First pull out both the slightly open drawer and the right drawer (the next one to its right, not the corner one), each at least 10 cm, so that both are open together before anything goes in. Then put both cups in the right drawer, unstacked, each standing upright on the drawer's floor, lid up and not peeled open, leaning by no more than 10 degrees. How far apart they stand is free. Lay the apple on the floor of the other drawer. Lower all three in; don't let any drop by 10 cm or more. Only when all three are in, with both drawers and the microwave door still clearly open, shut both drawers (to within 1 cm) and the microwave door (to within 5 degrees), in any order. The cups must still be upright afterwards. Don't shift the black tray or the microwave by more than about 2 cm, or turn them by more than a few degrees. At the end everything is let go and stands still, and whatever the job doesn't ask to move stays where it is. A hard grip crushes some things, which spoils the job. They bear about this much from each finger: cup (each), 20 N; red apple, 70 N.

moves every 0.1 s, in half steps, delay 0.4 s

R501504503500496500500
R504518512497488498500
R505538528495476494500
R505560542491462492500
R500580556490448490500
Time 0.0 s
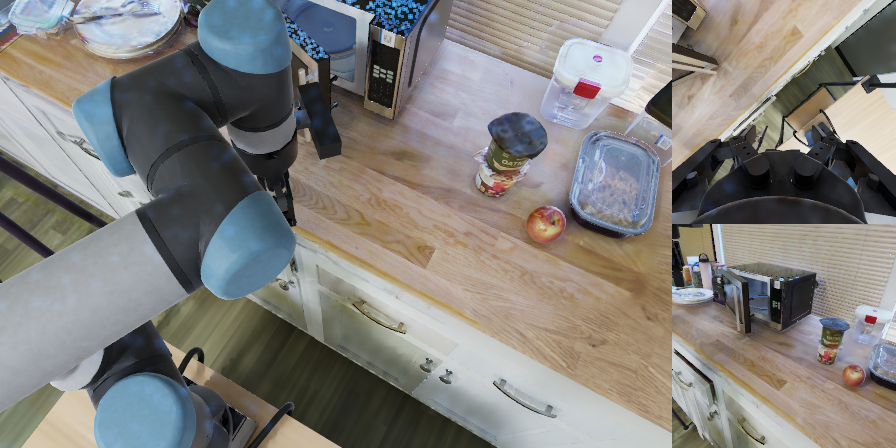C563 R476645337498600501532502405085

R492600568485436490500
R478618577483428486500
R462630580480420484500
R443640580479414481500
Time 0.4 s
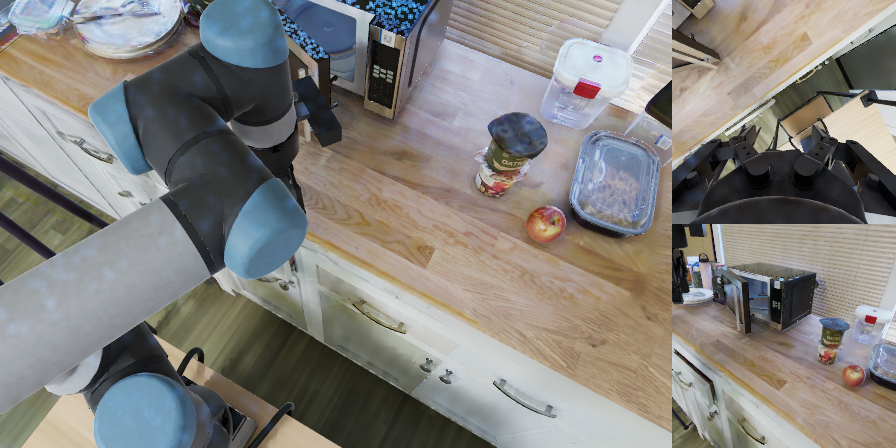C563 R478654344503600498550496414085

R426644573478410480500
R408648563479408478500
R394644548477408477500
R384640531477408477500
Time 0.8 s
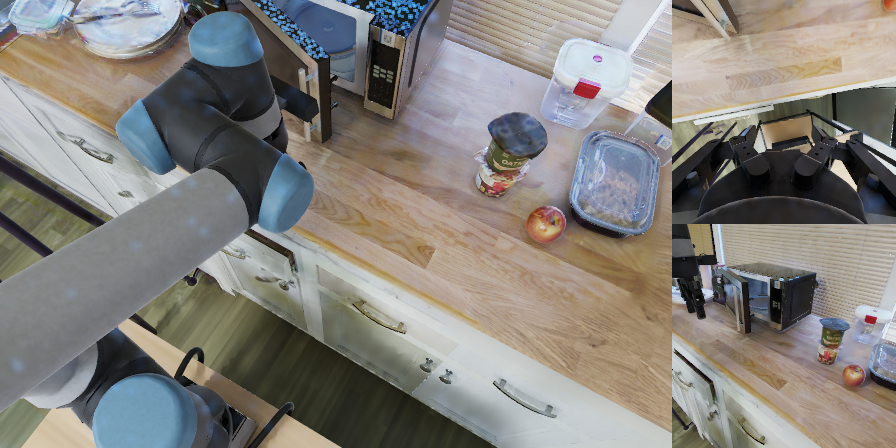C563 R473675358517598492583481448085

R380630512475412476500
R381620493478416475500
R388606479479422474500
R399590467483426476500
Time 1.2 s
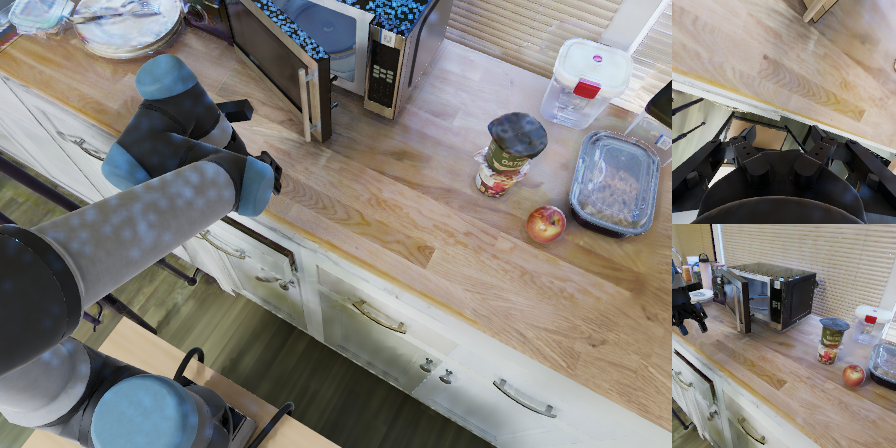C563 R455700369535593495593465503085

R411574460483434476500
R426560456485444480500
R441546459488456482500
R459534464492468487500
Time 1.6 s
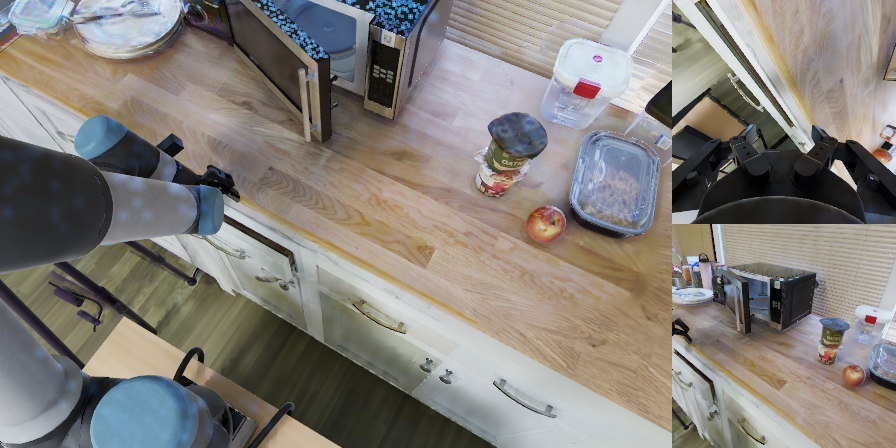C563 R435719367550586506573454551085

R475520476494480491500
R490512486496490495500
R498504492
R500504493
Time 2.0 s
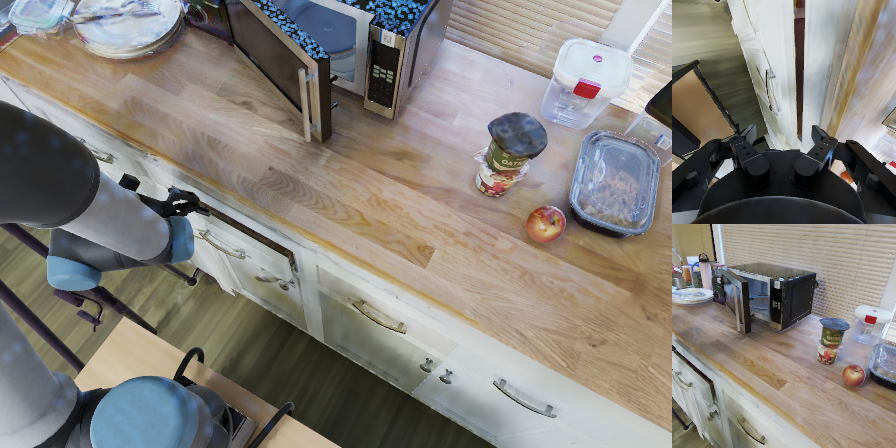C563 R424727361556581516548451573085

R501504491
R500504493
R500502493
R501502496
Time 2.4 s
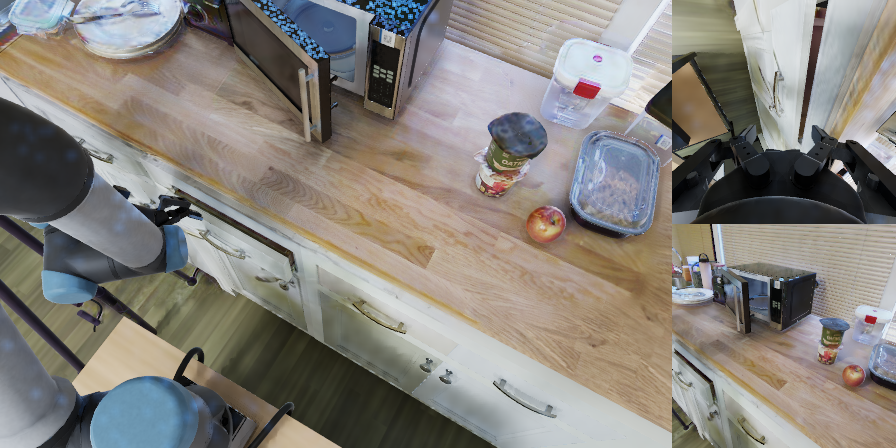C563 R423728361557580518544451575085

hold
hold
R496524502
R488578506
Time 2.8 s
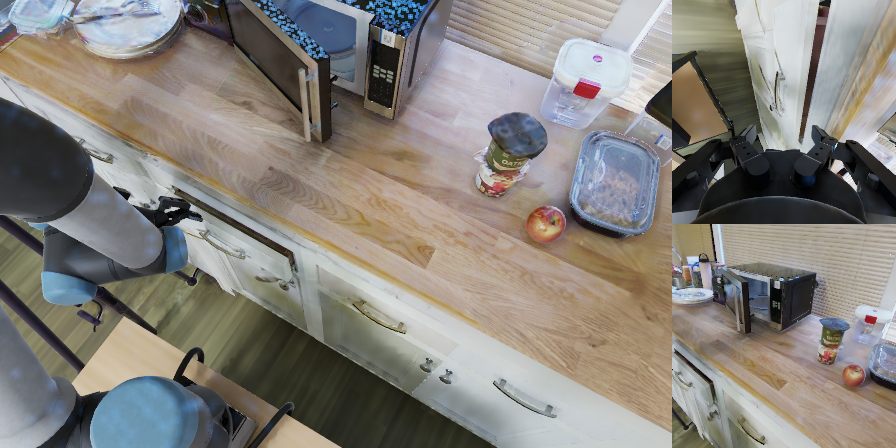C563 R423729360557580518544452576085

R482630505
R483626500
R489572498
R497520501
hold
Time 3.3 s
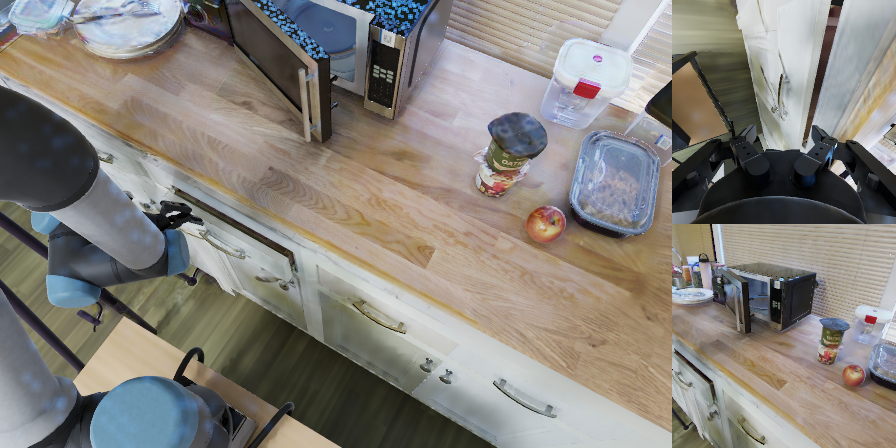C563 R421740360558580517544452576085

hold
hold
hold
hold
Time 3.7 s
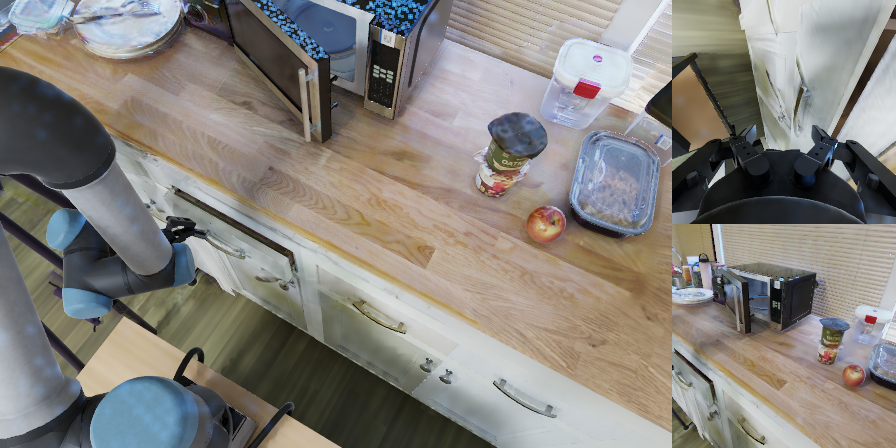C563 R420749360558580517544452576085

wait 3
R504504505500500500460
R508506510500500500460
R513510514500500500460
R514510512499500502461
R514512512499500502476
R512510511499500502489
R512512511
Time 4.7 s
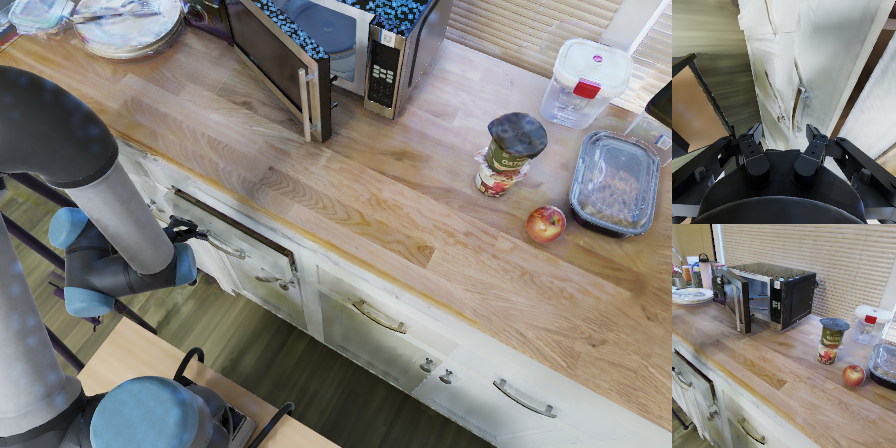C563 R421750361558580518544451575054

R513512509
R513514509
R514514507
R514518507
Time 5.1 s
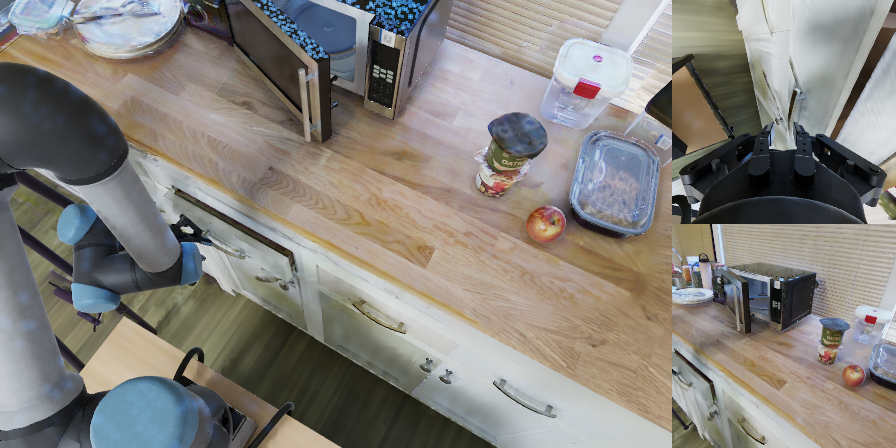C563 R423751363557580518544452575030

R515522506
R515524503
R513522502
R509516501
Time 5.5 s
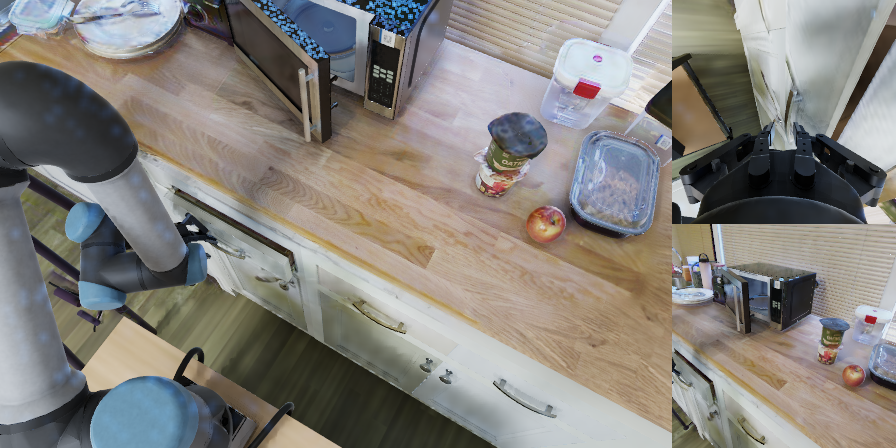C563 R426753365557580518544452575030

R503508499
R497504493
R495504489
R490502479
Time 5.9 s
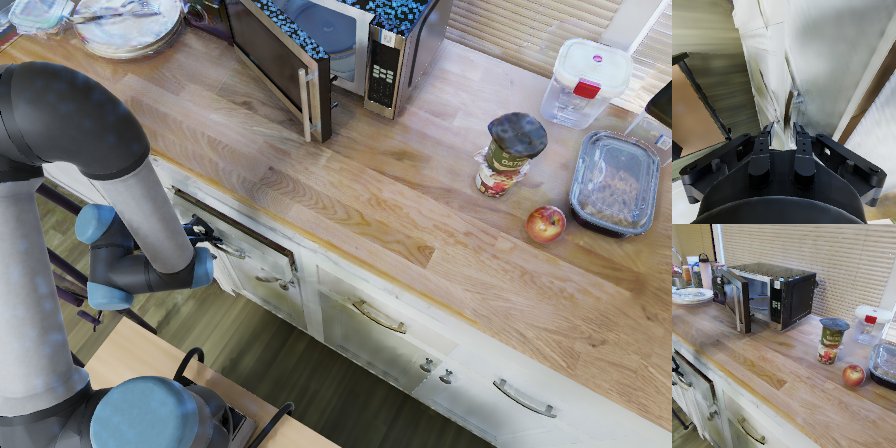C563 R428756366557580518544452575030

R486502471
R482502466
R487502476
R485502475
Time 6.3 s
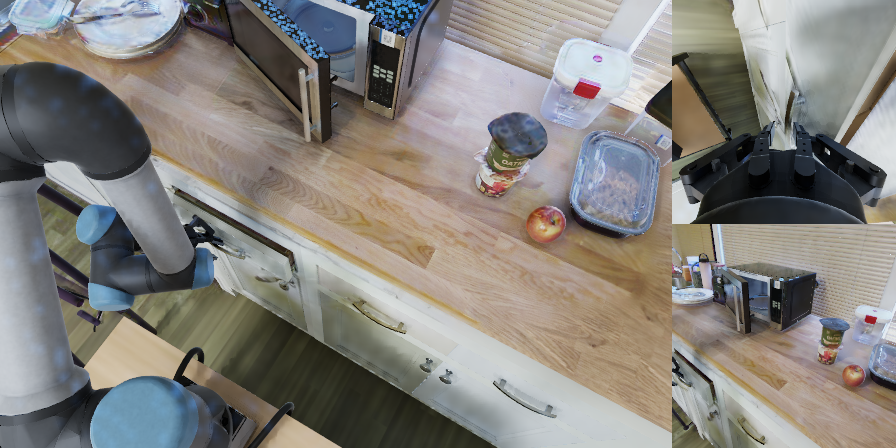C563 R427756365557580518545452575030

R485502473
R481502465
R485502473
R485502473
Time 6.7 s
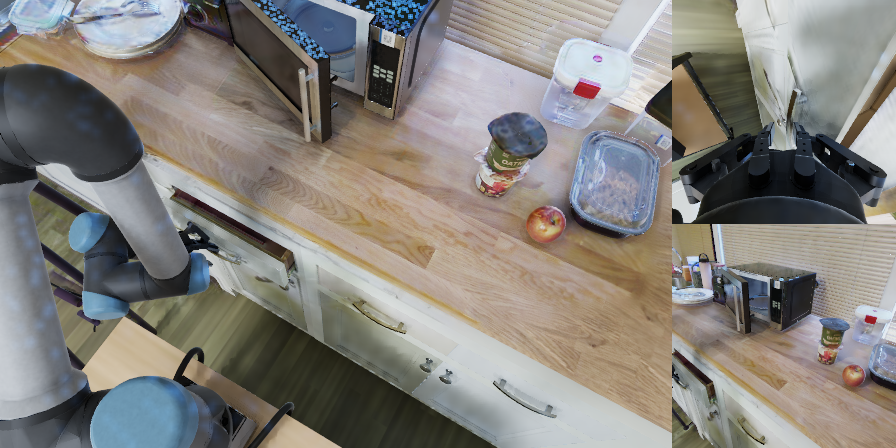C563 R425756362557580518545452575030

R485502473
R484502467
R484502470
R485502473
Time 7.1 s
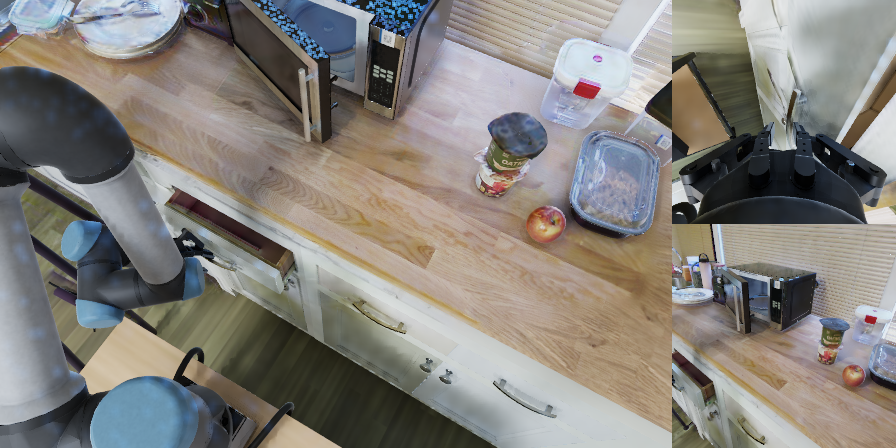C563 R423757357557580518545452575030

R487502476
R489502478
R489502478
R490500479
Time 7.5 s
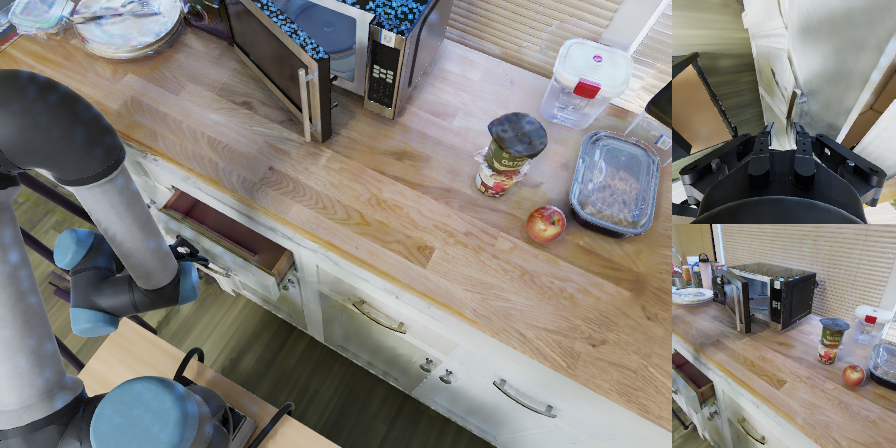C563 R420757353557580518545452575030

R491500482
R493502485
R493502485
R494502484
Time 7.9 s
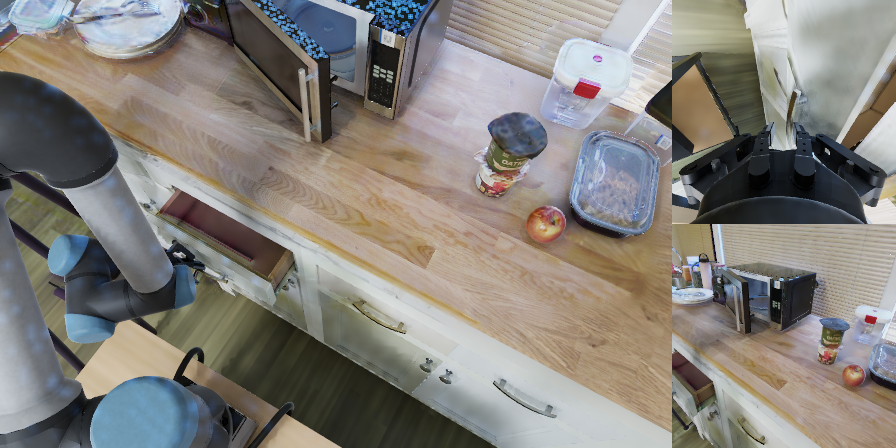C563 R418757350557580518545452575030

R493502483
R494502484
R495502487
R495502487
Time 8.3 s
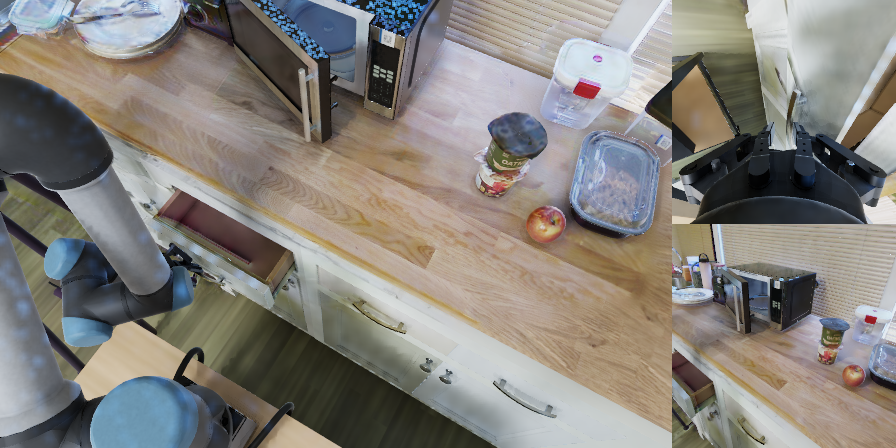C563 R417756348557580518545452575030

R496502488
R496502488
R495502489
R495502489
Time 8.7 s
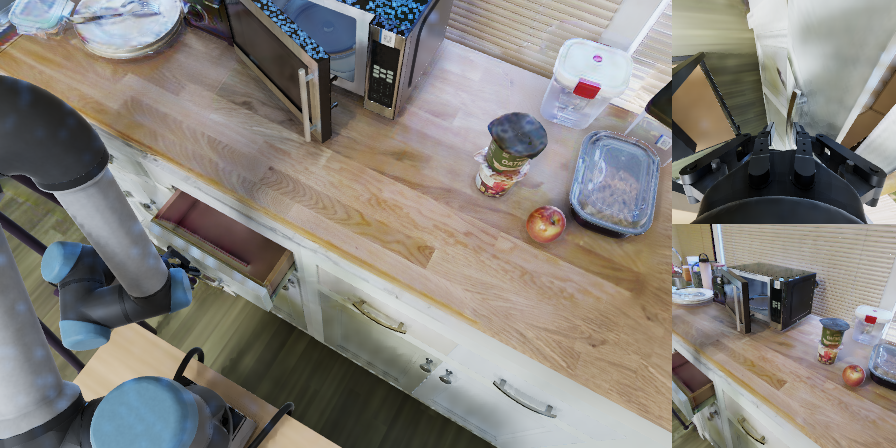C563 R416757347557580518545452575030

R496502488
R496502488
R496502488
R495502489
